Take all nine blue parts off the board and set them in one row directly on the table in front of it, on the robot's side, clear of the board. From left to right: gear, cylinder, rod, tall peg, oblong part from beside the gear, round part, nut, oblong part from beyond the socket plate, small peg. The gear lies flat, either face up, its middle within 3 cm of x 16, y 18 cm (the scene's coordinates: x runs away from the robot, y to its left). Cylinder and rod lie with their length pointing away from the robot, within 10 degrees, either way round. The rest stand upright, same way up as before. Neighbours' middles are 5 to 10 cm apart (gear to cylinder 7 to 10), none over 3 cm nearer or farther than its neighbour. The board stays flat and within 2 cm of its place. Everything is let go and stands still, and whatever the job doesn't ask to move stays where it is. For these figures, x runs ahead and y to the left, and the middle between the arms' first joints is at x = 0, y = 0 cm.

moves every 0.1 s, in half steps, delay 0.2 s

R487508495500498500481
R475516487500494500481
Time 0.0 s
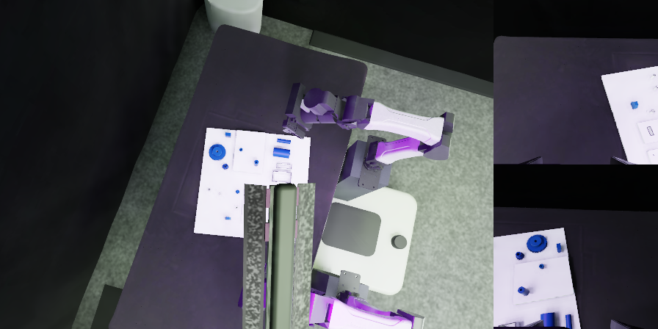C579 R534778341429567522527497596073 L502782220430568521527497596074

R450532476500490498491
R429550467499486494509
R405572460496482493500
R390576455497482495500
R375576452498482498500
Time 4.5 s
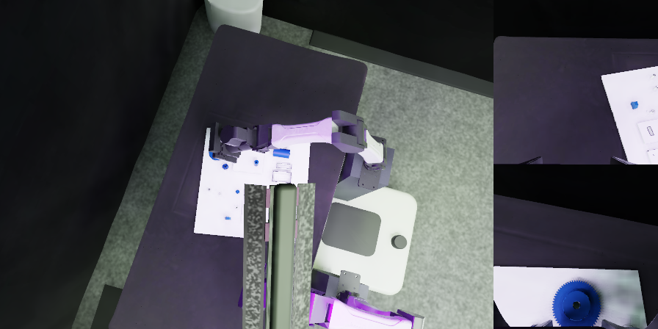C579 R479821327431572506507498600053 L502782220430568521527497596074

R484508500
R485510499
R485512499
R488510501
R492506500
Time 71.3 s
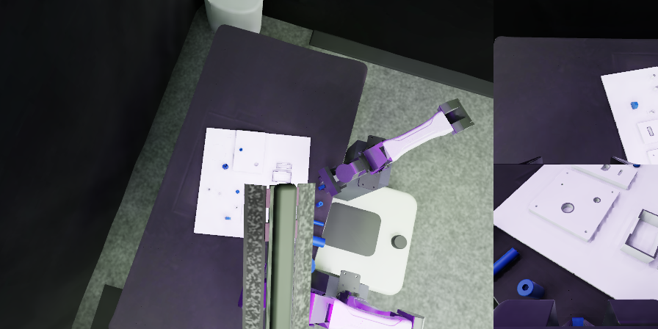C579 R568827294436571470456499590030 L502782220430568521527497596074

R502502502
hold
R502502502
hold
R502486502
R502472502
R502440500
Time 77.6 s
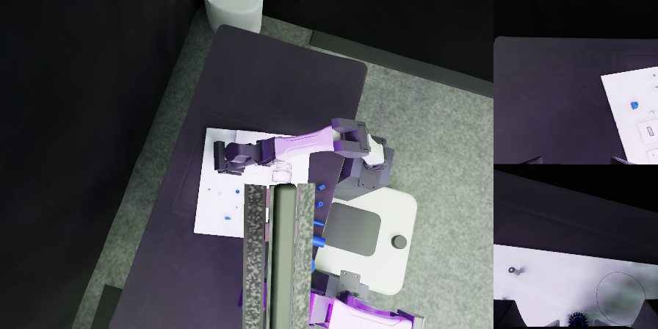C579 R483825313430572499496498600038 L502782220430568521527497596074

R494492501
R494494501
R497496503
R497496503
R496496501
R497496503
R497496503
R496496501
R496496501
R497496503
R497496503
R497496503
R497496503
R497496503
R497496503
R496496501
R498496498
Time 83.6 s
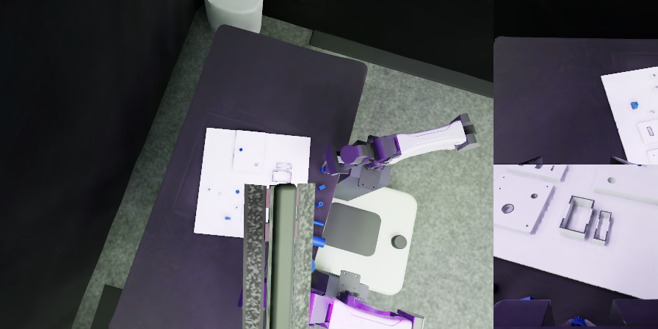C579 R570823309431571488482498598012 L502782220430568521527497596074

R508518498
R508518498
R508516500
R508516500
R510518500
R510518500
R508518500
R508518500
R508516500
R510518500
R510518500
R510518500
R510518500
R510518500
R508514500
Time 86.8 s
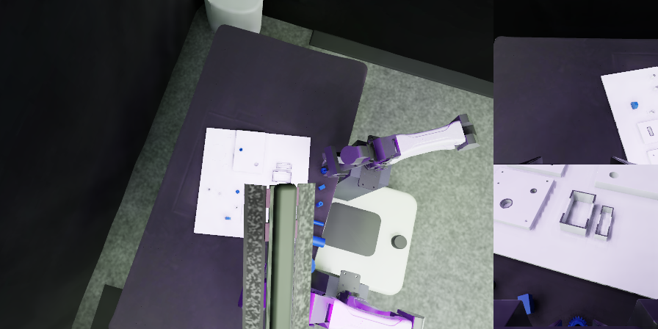C579 R571826309430571488482498598034 L502782220430568521527497596074

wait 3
R500484500
R500468500
R500436500
R496404499
R459394491
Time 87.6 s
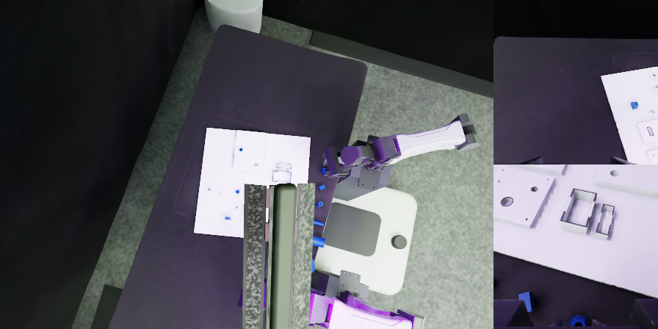C579 R572824309431571488481498598032 L502782220430568521527497596074

R431406483500498498500
R394444472
R366464466500498500500
R341470459498496511500
R327466458496498517500
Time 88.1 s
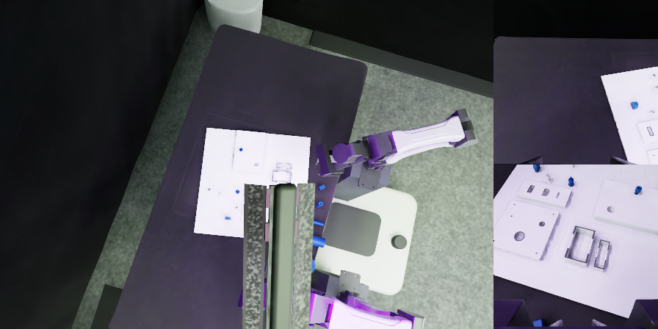C579 R559811306436576488480499598032 L502782220430568521527497596074

R316460457495498524500
R312460456495498524500
R318474456497498521500
R327486458498498517500
R353500463497498515500
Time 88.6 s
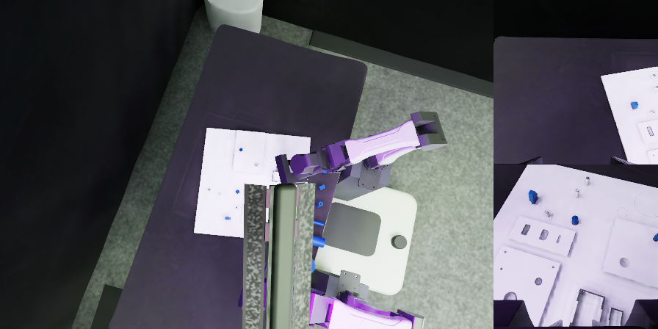C579 R528811298435575487479499598032 L502782220430568521527497596074

R373510471497500513500
R407514478498500511500
R425516484498500509500
R450504488498500509500
R464494494498500509500
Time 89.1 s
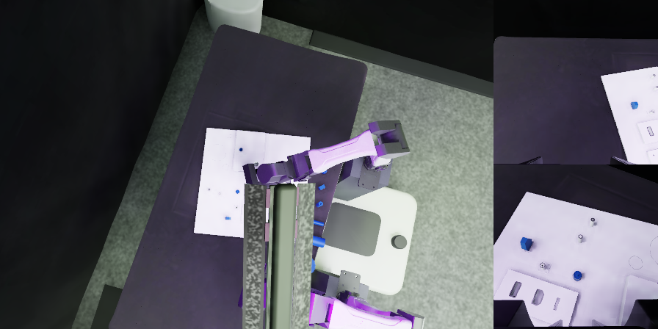C579 R507817293433573486478499598032 L502782220430568521527497596074

R474486495498500509500
R474484495500500508500
R479486497499500506500
R479488497
R479488497
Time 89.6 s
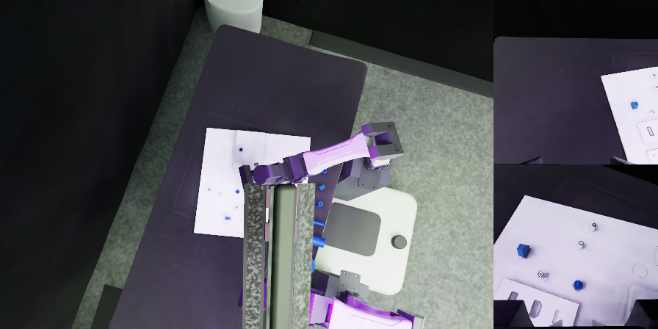C579 R505818293432572486478499598032 L502782220430568521527497596074

R479488497
R479488497
R479488497
R483490498
R489496498
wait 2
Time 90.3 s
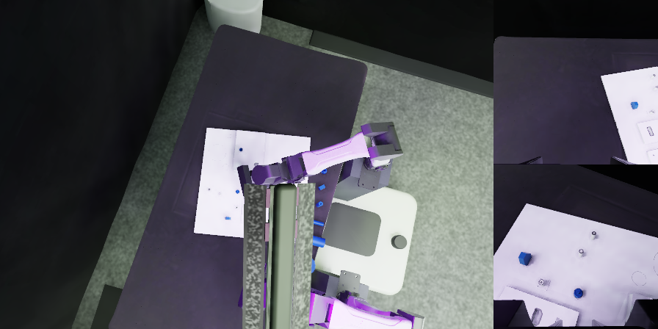C579 R503816292430570485478499598032 L502782220430568521527497596074

hold
hold
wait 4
R487512499
R475524497
R477524497
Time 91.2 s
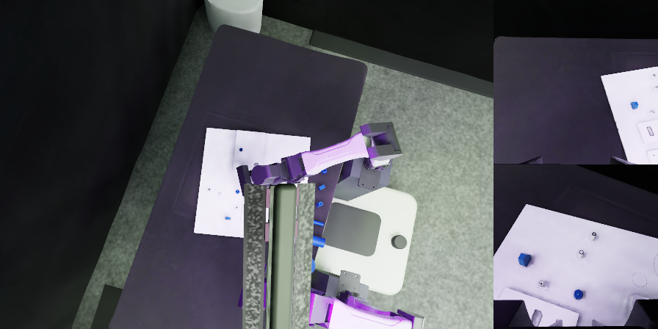C579 R502816292431571486478499598032 L502782220430568521527497596074

R477524497
R477518499
R473514498
R475514499
R482512500
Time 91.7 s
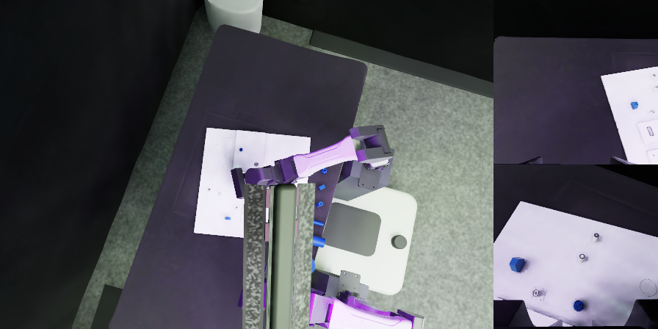C579 R498822291432572486478499598032 L502782220430568521527497596074

R484508502
R484508502
R484508502
R484512502
R488510503
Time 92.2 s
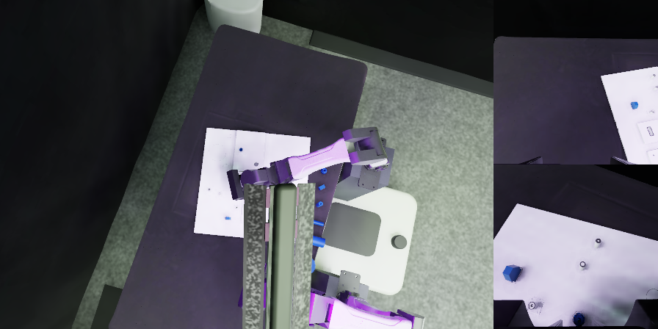C579 R495824290431571486478499598032 L502782220430568521527497596074

R493506504
R497500503
R497498503
R497498505
R497498505
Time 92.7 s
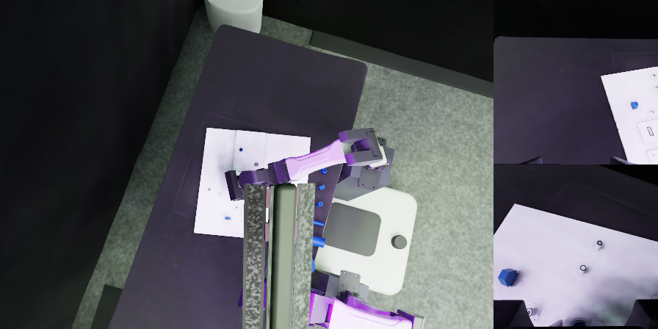C579 R493826290431571486478499598032 L502782220430568521527497596074

R499498504
R499498504
R499498504
R499498504
R499498504
hold
R498498502500500500469
R500500502500500500469
R500500500500500500483
R500500500500500500492
R500500500500500500492
R500500500500500500492
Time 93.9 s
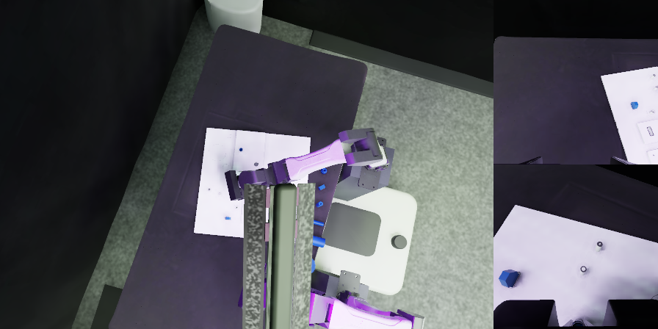C579 R493826290431571485478499598009 L502782220430568521527497596074

R500484500
R500468500
R500434502
R507408503
R547394518502502498492
R587388534502504500492
R633414553502506498492
R658454565503508493492
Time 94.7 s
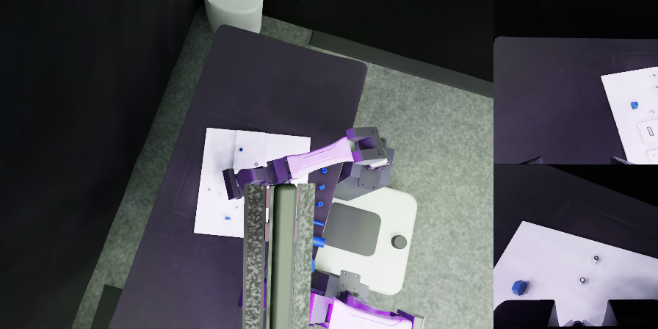C579 R495811290429569485478499598009 L502782220430568521527497596074

R670498573503510487492
R670520573503512485492
R667520570501514487492
R665512568502514491492
R660508567501516494492
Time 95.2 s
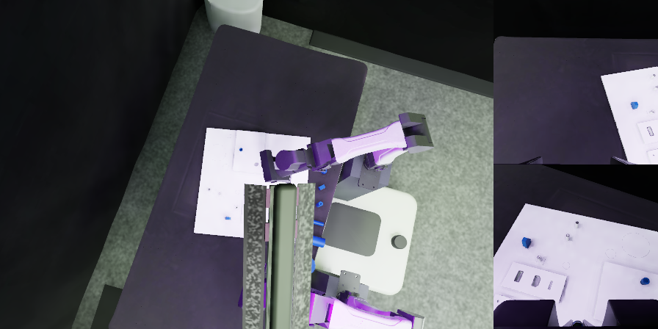C579 R524804303429569490485499599009 L502782220430568521527497596074

R662512566500518492492
R666526566501522487492
R670540565500526484492
R667566559500530482492
R664588556500534480492
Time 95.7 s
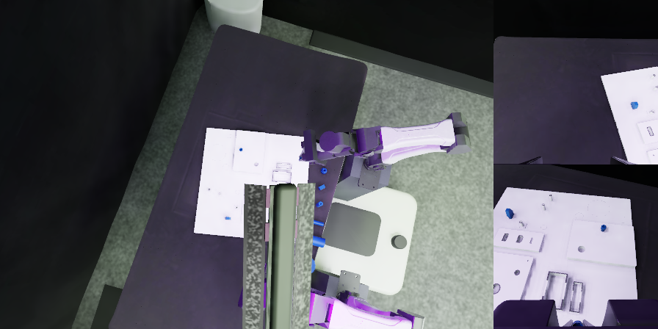C579 R552800317424565500499499600009 L502782220430568521527497596074

R627616535499526478492
R591630521497518476492
R553620507497508478492
R533600501498504484492
R514560499
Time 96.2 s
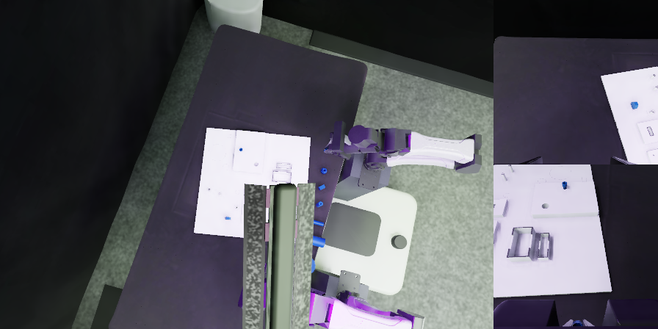C579 R572814325427568512515499599009 L502782220430568521527497596074

R502534502
R498522502
R498520502
R503524503
R505524503
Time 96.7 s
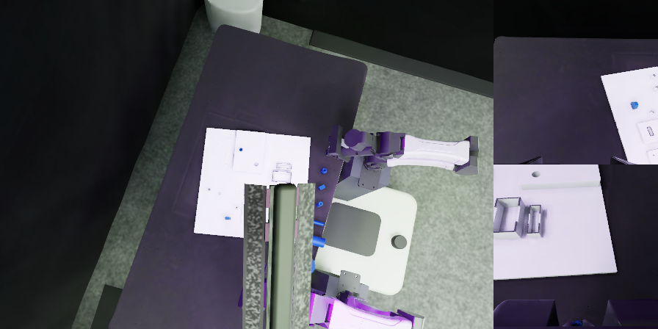C579 R574824325430571512515499599009 L502782220430568521527497596074

R505524503
R506522501
R506520501
R506518501
R507518503
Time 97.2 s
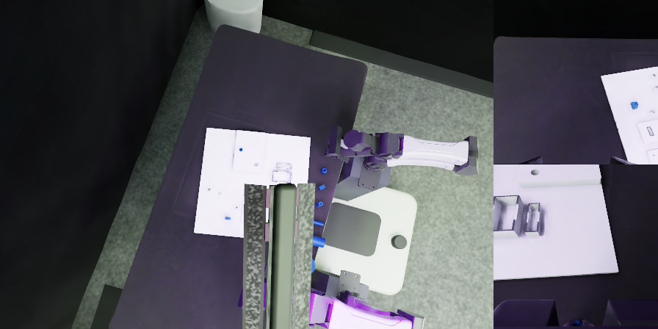C579 R574825325430571512516499599009 L502782220430568521527497596074

R507518503
R507518503
R506516501
R506516501
R508516500
R509516502
R509516502
R509516502
R508516500
R508518500
R506516501
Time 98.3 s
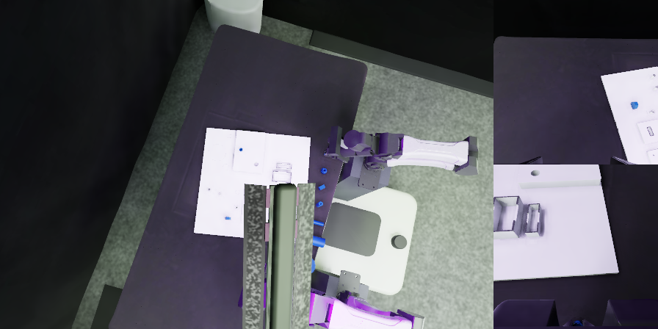C579 R574826325430570512516499599009 L502782220430568521527497596074

R506512501
R504510501
R504510501
R504510501
R504510501
R504510501
R504510501
R504510501
R504510501
R504510501
R504510501
R504506501
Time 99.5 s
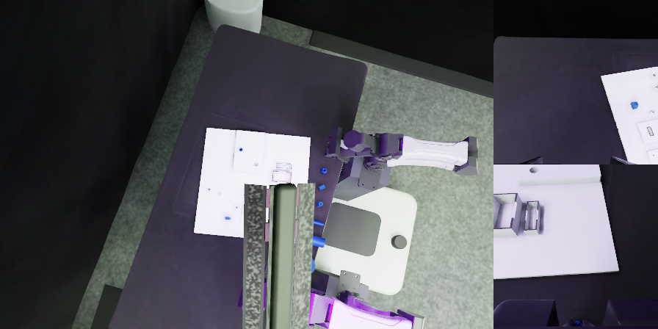C579 R574827325430571512516498599009 L502782220430568521527497596074

hold
hold
hold
hold
R502502500500500500521
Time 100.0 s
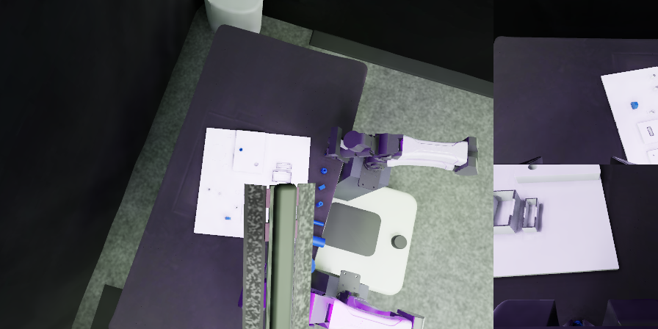C579 R574827325431571513516498599009 L502782220430568521527497596074

R502502500500500500521
R502502500500500498519
hold
hold
hold
hold
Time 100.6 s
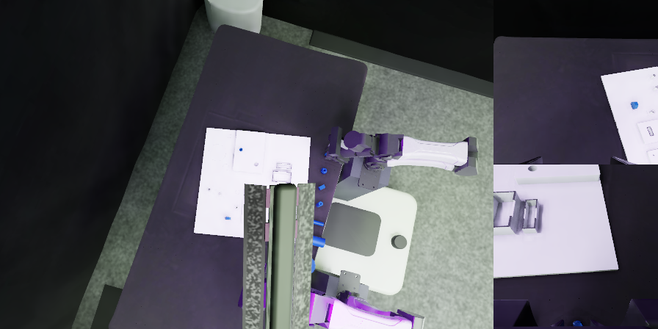C579 R574827325430570513516498599028 L502782220430568521527497596074

hold
R500484500
R500466500
R500430500
R498400500
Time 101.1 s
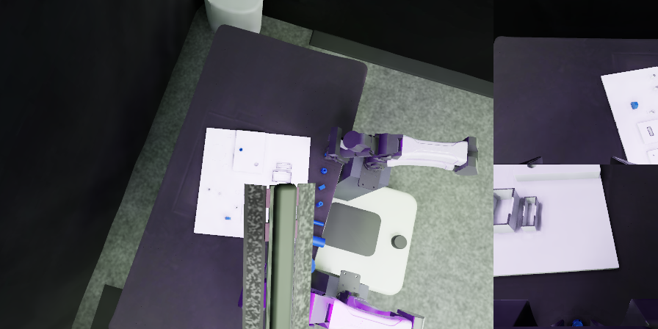C579 R575828325431572512516498599028 L502782220430568521527497596074

R470390476499488504500
R448398450498478500500
R419438420497472497500
R398464408498476498500
R377478406499486504500
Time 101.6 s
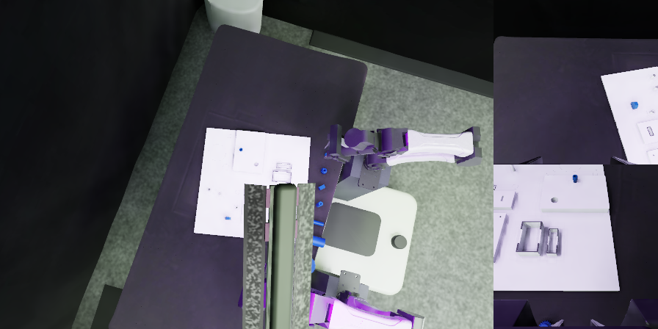C579 R567809318431572504503498600028 L502782220430568521527497596074

R362472406497492513500
R347460403495500522500
R340452396492504526500
R339454392492508526500
R343460393493510522500
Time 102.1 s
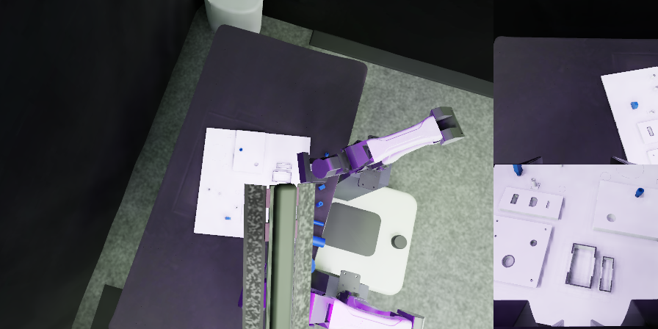C579 R546812298437578497491496600028 L502782220430568521527497596074

R350466396494514518500
R354470397493514516500
R358480403493518514500
R363492409494518511500
R378508431495520507500
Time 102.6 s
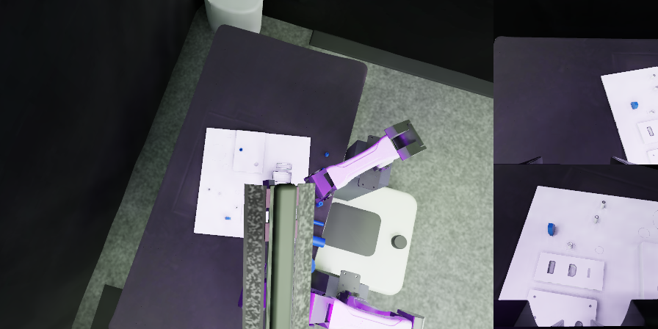C579 R520810279433574499495497600028 L502782220430568521527497596074

R397520449497520505500
R429526475500518500500
R448528489502516500500
R475518497502510500500
R488506501500506500500
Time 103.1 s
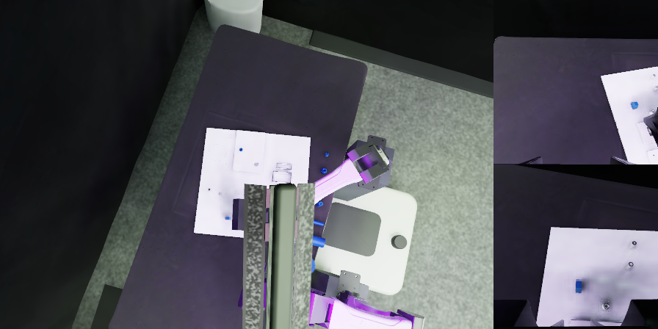C579 R496815266429571505506499600028 L502782220430568521527497596074

R495496503
R494494501
R494494499
R496494499
R496494499
R494494501
R494494501
R494494499
R496494499
R496494499
R494494499
R496494499
R496494499
R496494499
R494494501
R494494501
R494494499
R496494499
R496494499
R496494499
R496494499
R496494499
R496494499
R482508502
R468520505
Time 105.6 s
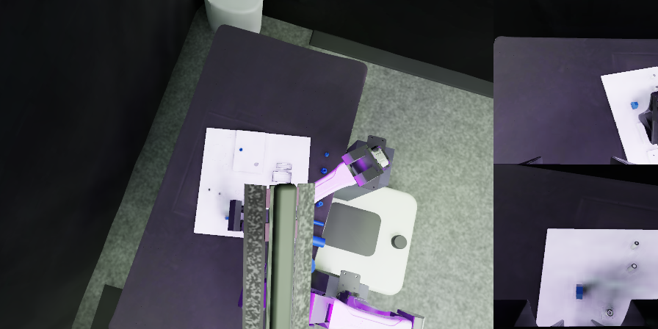C579 R495816266430571506508499600028 L502782220430568521527497596074

R475524506
R473530508502502498500
R473524506
R469518501
R476518501
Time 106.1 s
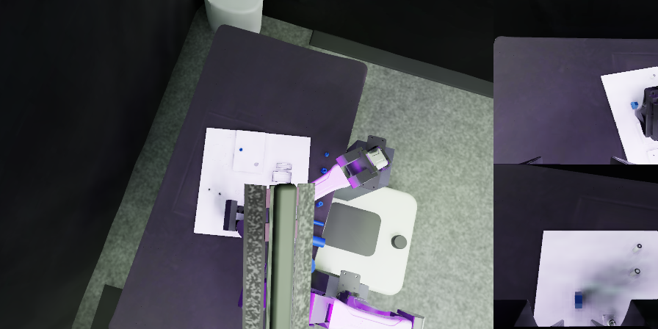C579 R491819266431571508510498600028 L502782220430568521527497596074

R480516500
R480514500
R477510497
R475510497497496505500
R474510495497496505500
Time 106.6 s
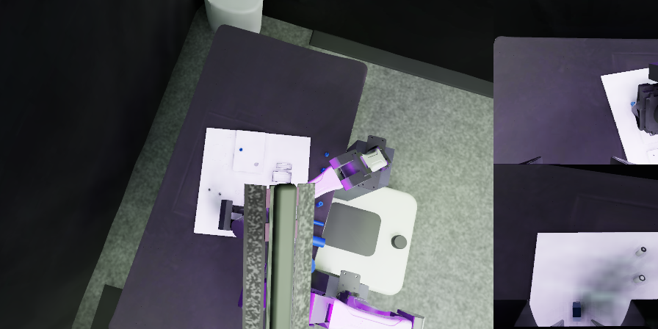C579 R488823267431572509511497599028 L502782220430568521527497596074

R481508496
R484506493
R488502492
R488498492497496503500
R488498492
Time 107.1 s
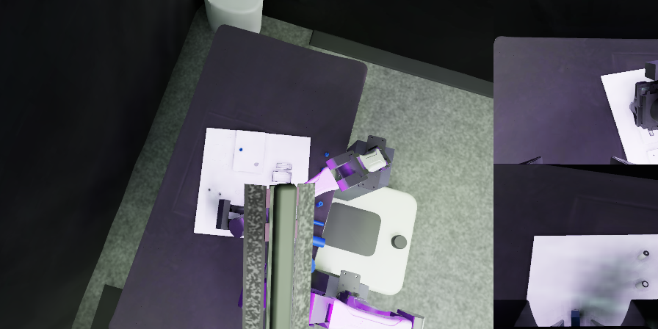C579 R487825268431572510511498599028 L502782220430568521527497596074

R490500492
R492502493
R493504495
R493504495
R493504495
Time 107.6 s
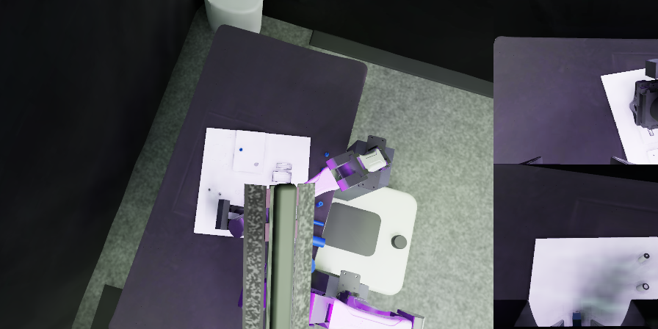C579 R486824267430571509511498599028 L502782220430568521527497596074

R493504495
R493504495
R495504495
R495502495
R497500497
R497498497
hold
R498498498500498502472
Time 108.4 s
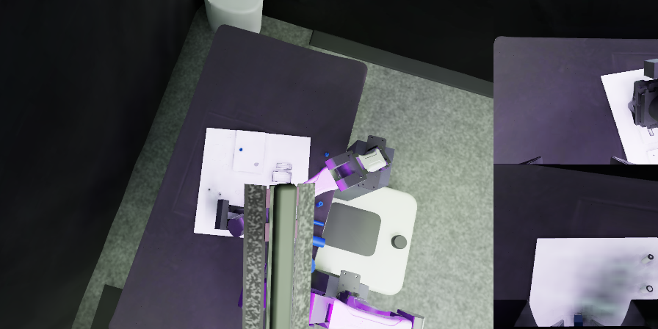C579 R485825267430571508510499599028 L502782220430568521527497596074

R498498498500498502472
R498498498500498502485
R500500498500500500495
R502500500500500500495
R502500500500500500495
